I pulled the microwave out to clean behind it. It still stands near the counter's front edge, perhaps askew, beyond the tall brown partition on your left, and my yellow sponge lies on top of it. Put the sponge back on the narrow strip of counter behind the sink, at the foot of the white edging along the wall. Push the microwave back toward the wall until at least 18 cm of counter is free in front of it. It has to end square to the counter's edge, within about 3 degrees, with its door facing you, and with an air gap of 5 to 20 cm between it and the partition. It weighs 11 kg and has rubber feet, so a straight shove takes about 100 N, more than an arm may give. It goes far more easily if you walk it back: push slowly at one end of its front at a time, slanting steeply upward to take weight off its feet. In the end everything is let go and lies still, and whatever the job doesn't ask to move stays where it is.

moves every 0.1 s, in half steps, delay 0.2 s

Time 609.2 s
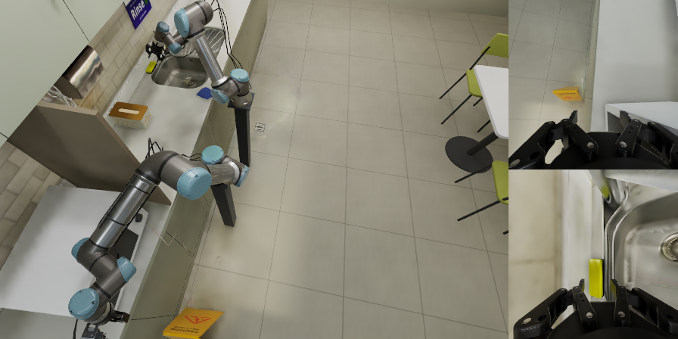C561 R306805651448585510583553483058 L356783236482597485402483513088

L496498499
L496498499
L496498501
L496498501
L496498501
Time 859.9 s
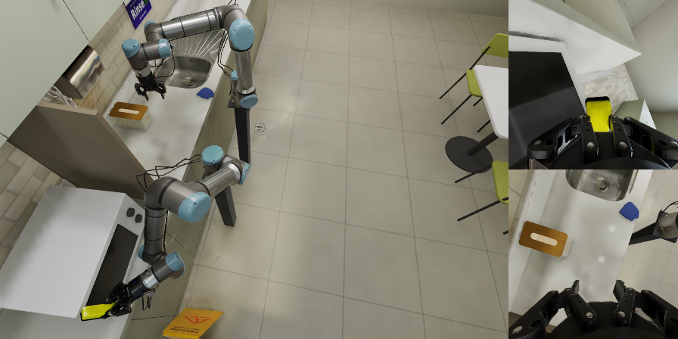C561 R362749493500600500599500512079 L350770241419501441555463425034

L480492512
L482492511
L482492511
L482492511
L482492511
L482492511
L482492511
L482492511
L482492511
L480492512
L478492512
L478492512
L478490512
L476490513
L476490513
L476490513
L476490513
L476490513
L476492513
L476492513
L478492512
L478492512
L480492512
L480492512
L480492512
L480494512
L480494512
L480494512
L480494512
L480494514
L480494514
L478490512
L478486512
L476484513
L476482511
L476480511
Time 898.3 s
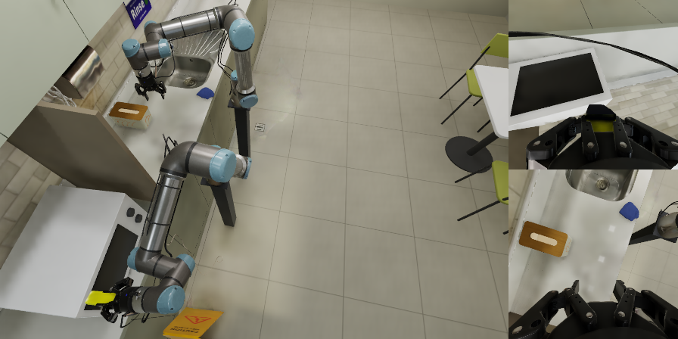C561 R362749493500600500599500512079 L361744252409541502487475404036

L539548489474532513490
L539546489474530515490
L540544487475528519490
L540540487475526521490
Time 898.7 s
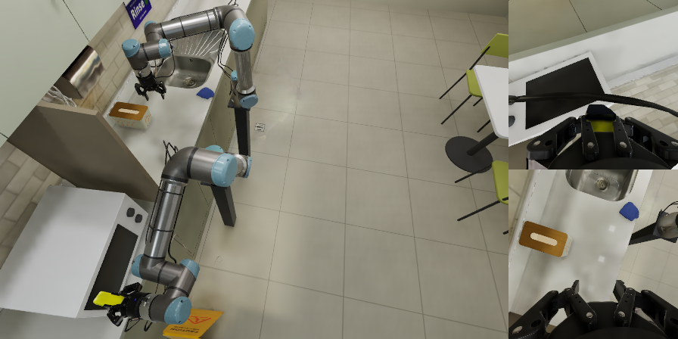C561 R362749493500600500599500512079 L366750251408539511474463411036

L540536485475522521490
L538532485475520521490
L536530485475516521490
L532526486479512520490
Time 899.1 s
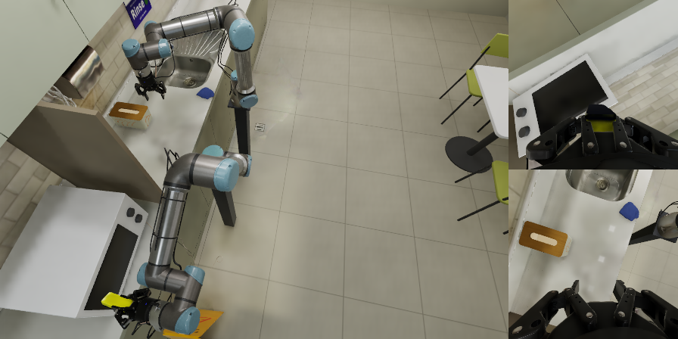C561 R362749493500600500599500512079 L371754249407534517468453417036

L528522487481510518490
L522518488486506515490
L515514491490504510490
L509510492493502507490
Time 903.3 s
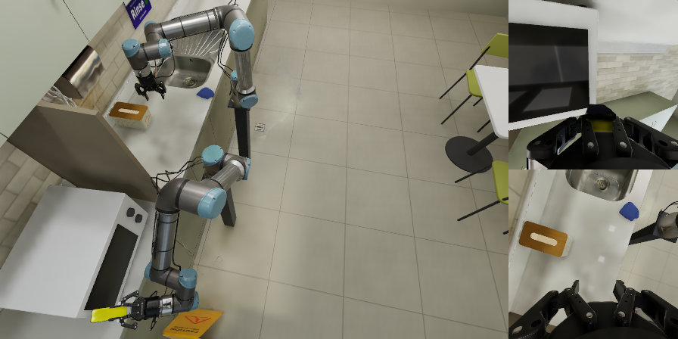C561 R362749493500600500599500512079 L357771240410460485516501401035

L488496500
L488496500
L488496500
L490496500
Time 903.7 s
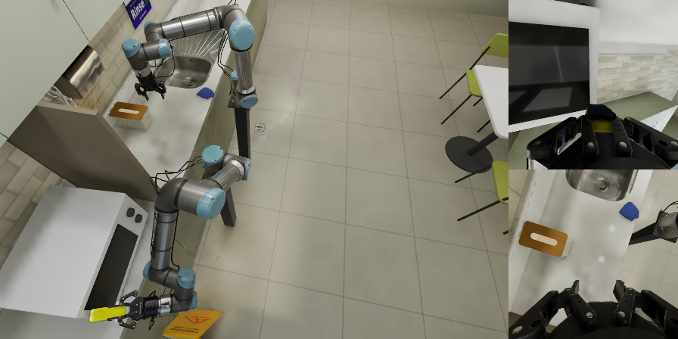C561 R362749493500600500599500512079 L355771241410460485516501401035

L490496500
L490496500
L489496498
L491496498
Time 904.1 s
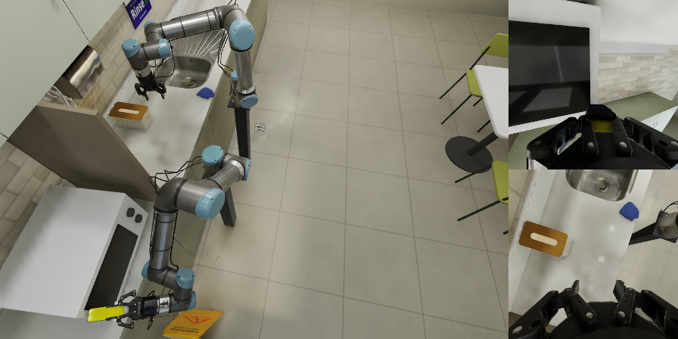C561 R362749493500600500599500512079 L353771241410460485516501401035

L492496499
L492496499
L492496499
L494496499
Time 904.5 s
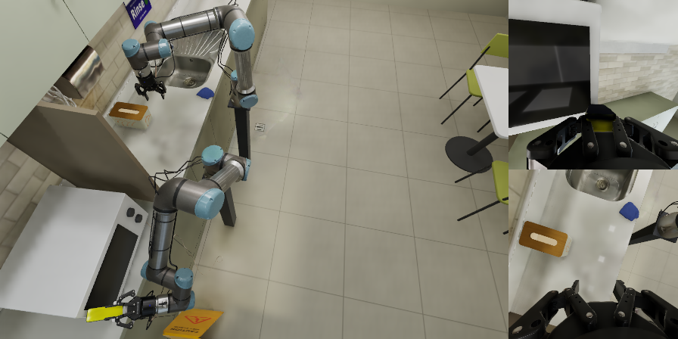C561 R362749493500600500599500512079 L352771241410460485516500401035

L494496499
L494496499
L492496499
L494496499
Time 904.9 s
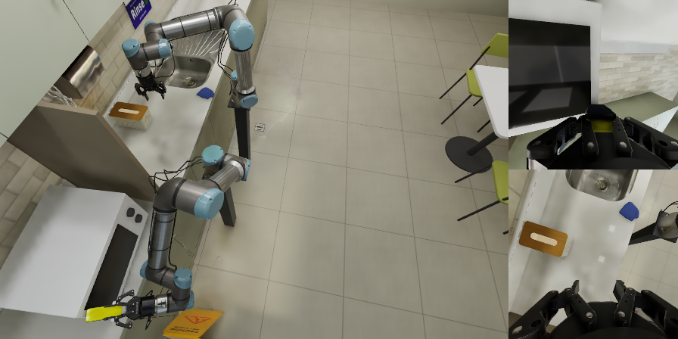C561 R362749493500600500599500512079 L352771241410460485516501401035

L494496499
L496496499
L496496499
L496496499
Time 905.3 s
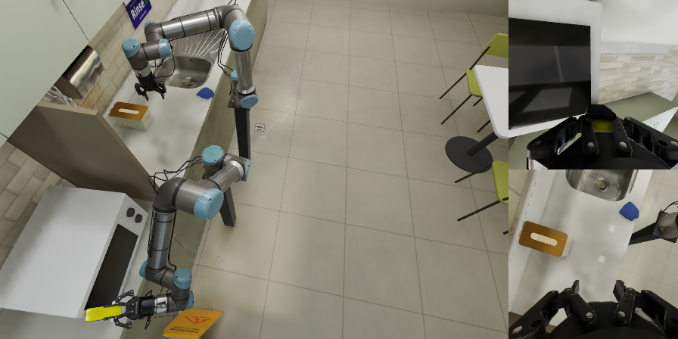C561 R362749493500600500599500512079 L351771241410460485516501401035

L496496499
L496496501
L496496501
L496496501
L496496501
L496496501
L496496501
L496496501
L496496501
L494496501
L492494499
L492494499
L490494500
L490492500
L490492502
L488490502
L486490503
L486490503
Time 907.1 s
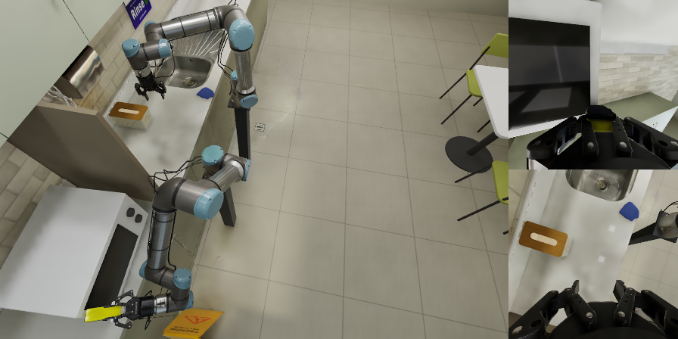C561 R362749493500600500599500512079 L351771240410460484517501401035

L484488503
L484486503
L484486503
L484486503
L484486503
L484486503
L484486503
L484486503
L484486503
L484486503
L484486503
L484486503
L484486503
L484486503
L484486503
L484486503
L482486503
L480484504
L480484504
L478484504
L478484504
L478484504
L478484504
L481484506
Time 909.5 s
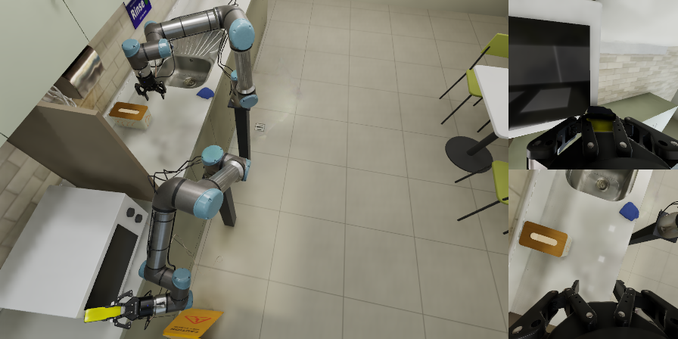C561 R362749493500600500599500512079 L350771240410460484517502401035

L481484506
L481486506
L480486504
L483486505
L483486505
L483486505
L483486505
L483486505
L483486505
L483486505
L483486505
L480486504
L480484504
L478484504
L476482504
L476482504
L476484504
L476484504
L478484504
L478484504
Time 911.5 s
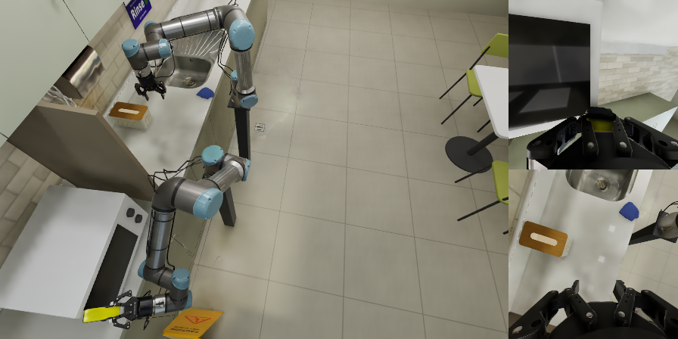C561 R362749493500600500599500512079 L350771240410460484517502401035

L476484504
L478486504
L479486506
L479486506
L479486506
L479486506
L479486506
L481486506
L481486506
L481486506
L481486506
L481486506
L479486506
L477484506
L474484505
L474482505
L477482506
L477484506
L477484506
L477486506
L477486506
L479486506
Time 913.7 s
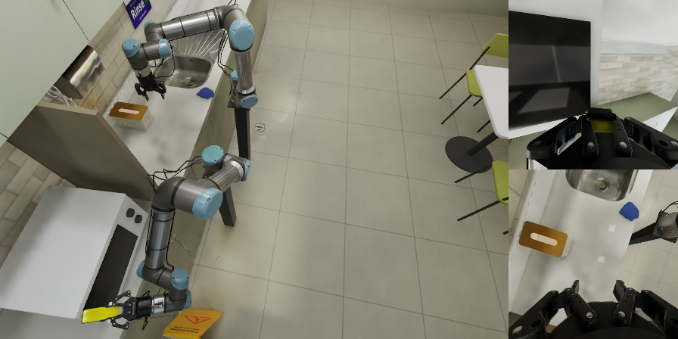C561 R362749493500600500599500512079 L349770240410460484517502401035

L479486506
L479486506
L479486506
L479486506
L479486506
L479488506
L481488506
L481488506
L481488508
L481488508
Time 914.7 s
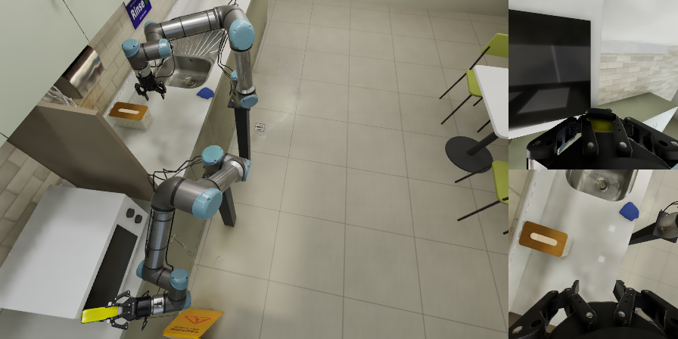C561 R362749493500600500599500512079 L348770240410460484517501401035

L481486506497502496490
L481484506499502492490
L481482506500502488490
L480480504499502486490
L480480504499502484490
L478480504499500484490
L478480502499500484490
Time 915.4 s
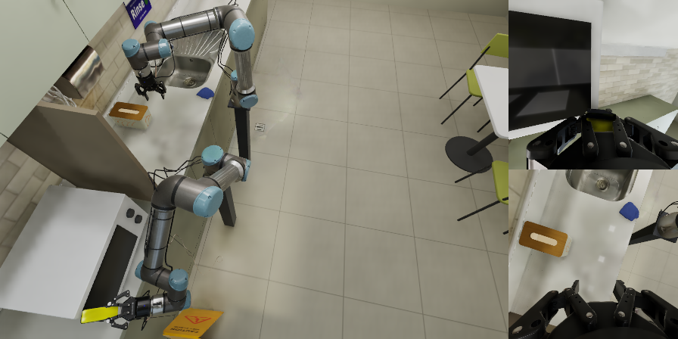C561 R362749493500600500599500512079 L348770240408464484517502401036

L476478502499500484490
L476478502501500482490
L474480501501500482490
L472480501499500486490
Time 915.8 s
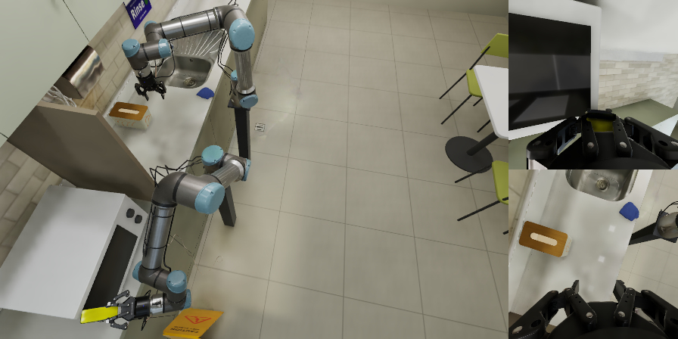C561 R362749493500600500599500512079 L348769240406471483518501402036

L472482503499500492490
L472484501
L472484501
L472486501
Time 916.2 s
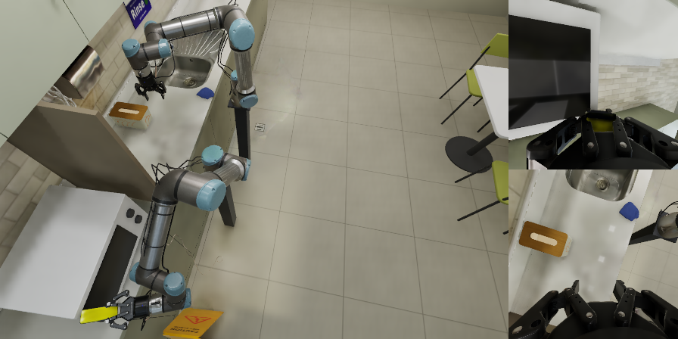C561 R362749493500600500599500512079 L349768240404477482518501402036

L470486501
L470486501
L470486501
L472486501
L472486501
L472486503
L472486503
L472486503
L474486503
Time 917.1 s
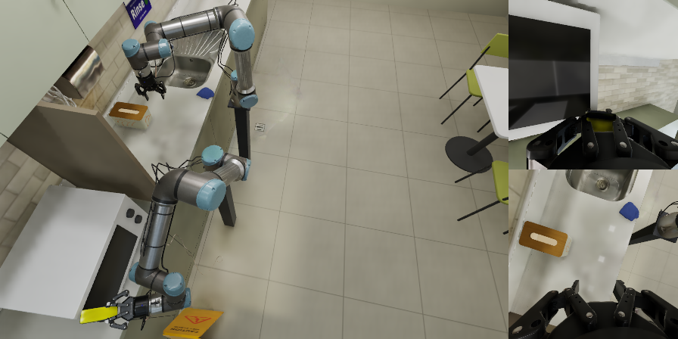C561 R362749493500600500599500512079 L348768240404478482519501402036

L474486505
L474488505
L474488503
L474488503
L474488503
L474488505
L474488505
L474488505
L476488504
L480490504
L489492504
L493492505
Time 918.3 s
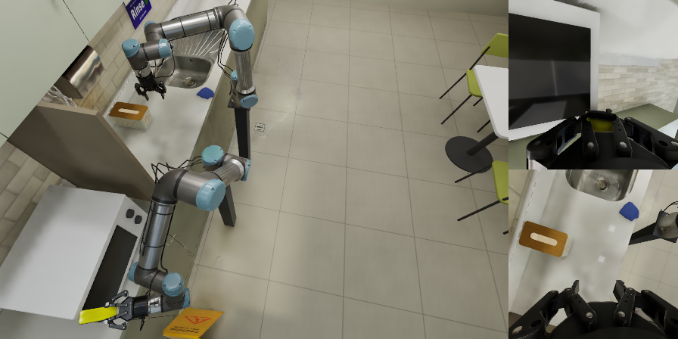C561 R362749493500600500599500512079 L348768239404478481519501402036

L495492505
L499494506
L501494506
L505496505
L507496505
L509498504
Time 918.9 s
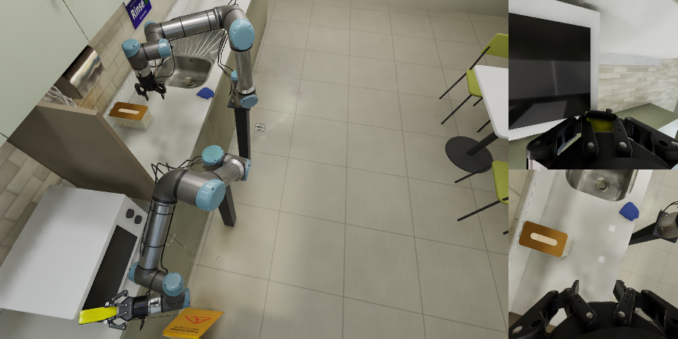C561 R362749493500600500599500512079 L348768240404477482519501402036

L511498502
L510498500
L510498500
L510498500
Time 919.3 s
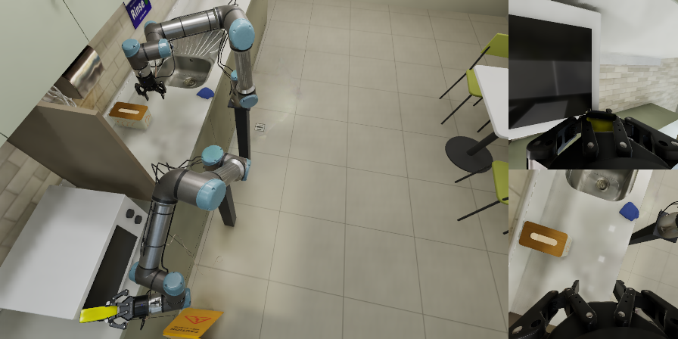C561 R362749493500600500599500512079 L348768240404477483518500402036

L510498500
L510498500
L510498500
L510498500
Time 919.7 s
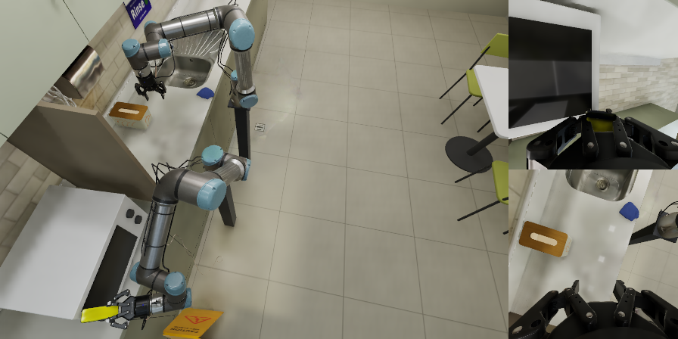C561 R362749493500600500599500512079 L349768240404477483518500402036

L510496500
L510496500
L510496500
L508496499
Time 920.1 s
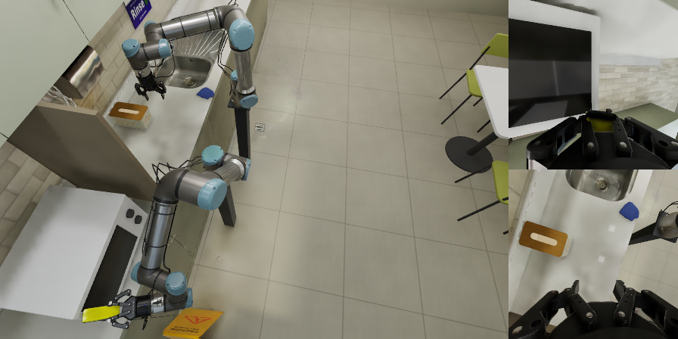C561 R362749493500600500599500512079 L350768240404477483518500402036

L506496499
L504496499
L504496499
L502496500
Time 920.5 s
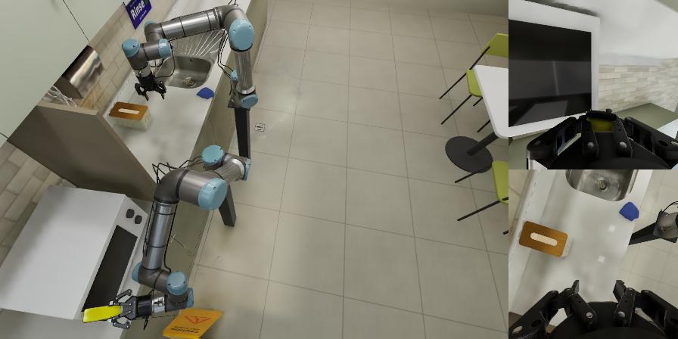C561 R362749493500600500599500512079 L351768240404477483518500402036

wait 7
L500514498501502496490
L502526498501502494490
L502538498502504489490
L503546495502504489490
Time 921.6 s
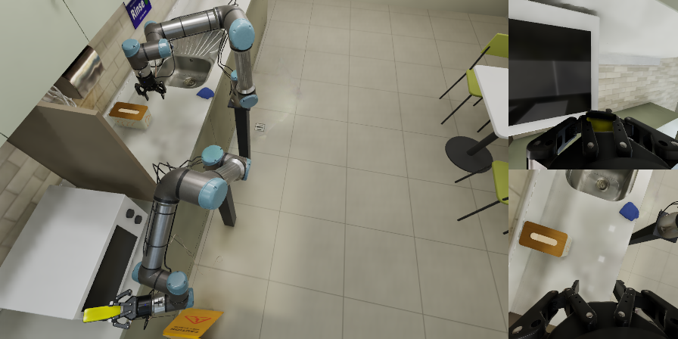C561 R362749493500600500599500512079 L352768240404477483518500402036

L503550495502504487490
L503552495502504487490
L503554495502504487490
L503554495502502487490
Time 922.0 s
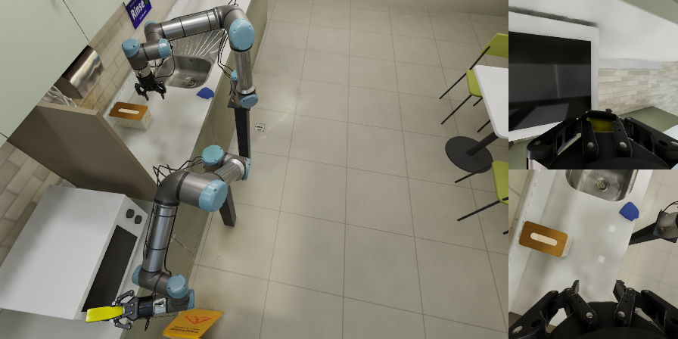C561 R362749493500600500599500512079 L352772240403482484516500401036

L503554495502502487490
L503552495502502487490
L501542496502502491490
L502540498502502491490
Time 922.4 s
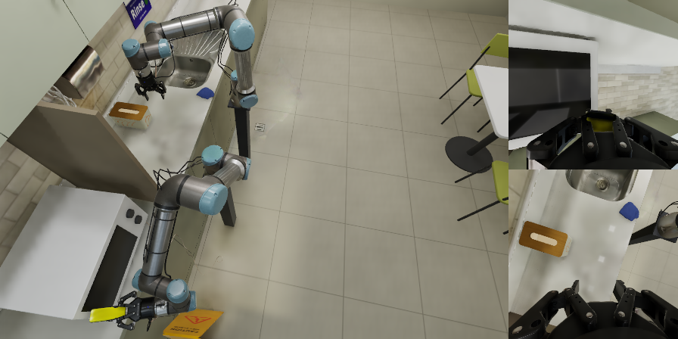C561 R362749493500600500599500512079 L352778240402486485515500401036

L502538498502502491490
L502536498502502491490
L500534498502502491490
L497534496501502494490
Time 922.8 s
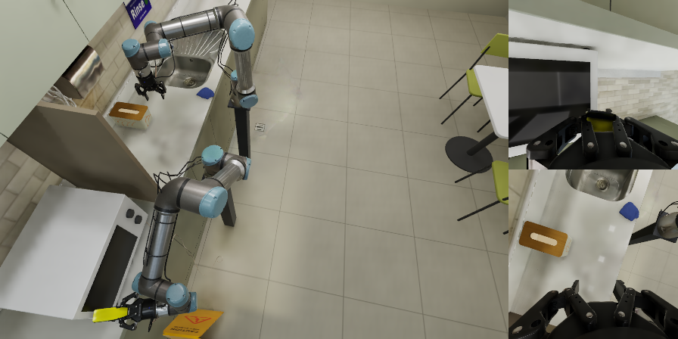C561 R362749493500600500599500512079 L352783239401491486514500401035

L498528498501502494490
L492520499
L488512500
L486506501
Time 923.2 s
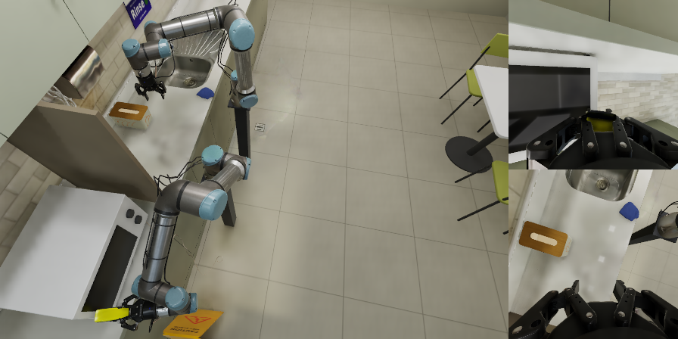C561 R362749493500600500599500512079 L352786239401494487513500401035

L482502501
L482500501
L484500501
L486498501
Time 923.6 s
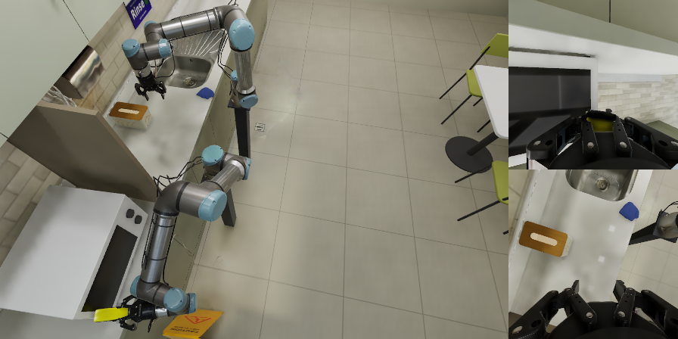C561 R362749493500600500599500512079 L351787239401495487513500401035

L488496502
L488492502
L488490502
L488486502
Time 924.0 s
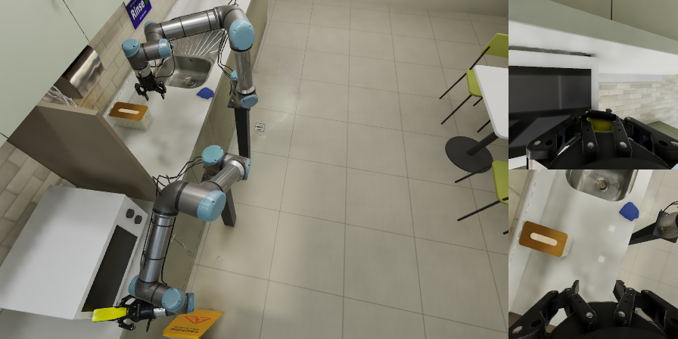C561 R362749493500600500599500512079 L350787240401495487513500401035

L487486504
L487486504
L483484505
L485486505
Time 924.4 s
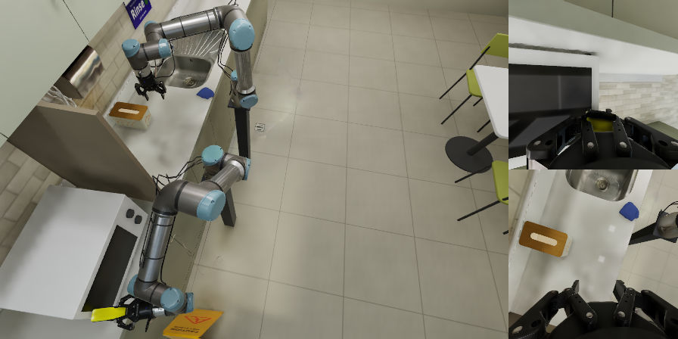C561 R362749493500600500599500512079 L349786240401495487513500401035

L485488505
L485490505
L485492505
L483492505
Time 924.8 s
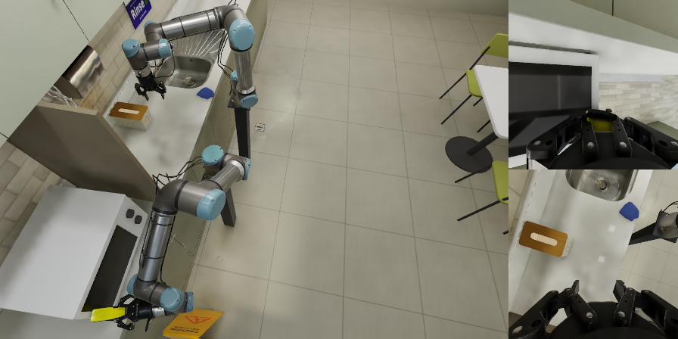C561 R362749493500600500599500512079 L349785240401495486514501401035

L483494505
L483494505
L483494505
L483494505
L483494505
L483496505
L483496505
L483496505
L480494504498504502490
L478492504499504504490
L476490502499504506490
L474490501498504509490
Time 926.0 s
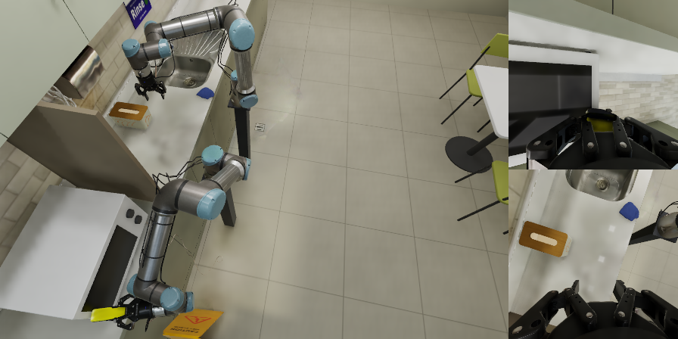C561 R362749493500600500599500512079 L349784240401495486514500401035

L474494503499504506490
L474496503
L474498503
L474500503
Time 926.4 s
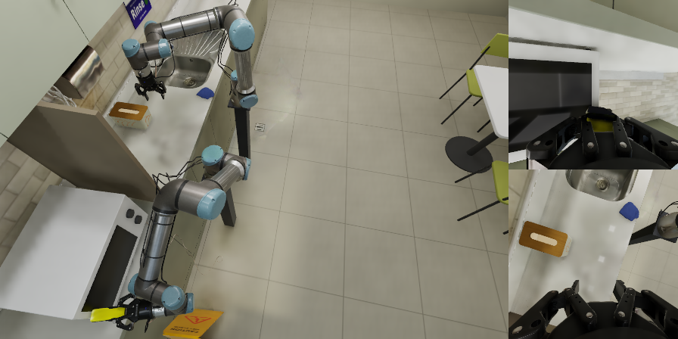C561 R362749493500600500599500512079 L349783240401492488512500401036

L474500503
L474500505
L474500503
L474500503
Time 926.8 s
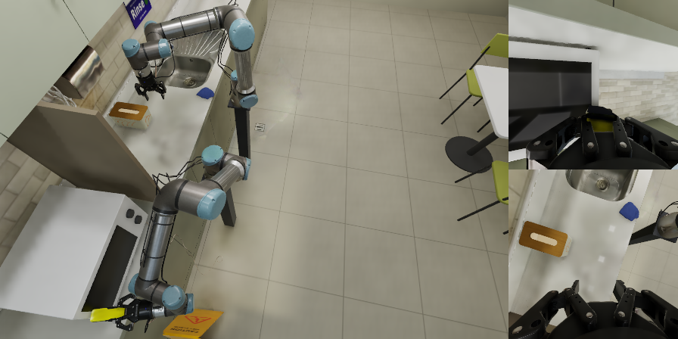C561 R362749493500600500599500512079 L349783240401491488512500401036

L476500504
L500500500500500500490
hold
hold
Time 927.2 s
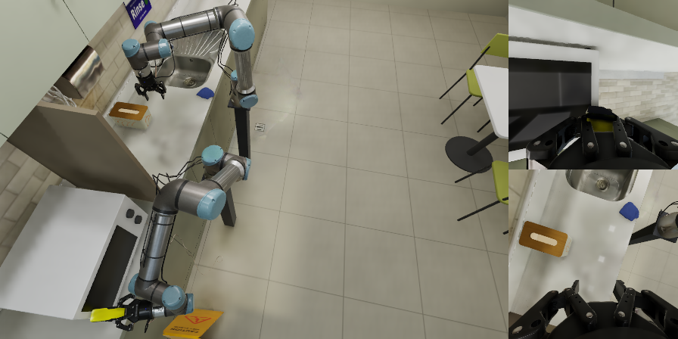C561 R362749493500600500599500512079 L349783239401492488512501401036

hold
L504500499
L508500499
L510500498
L512500498
L512500498
L512500498
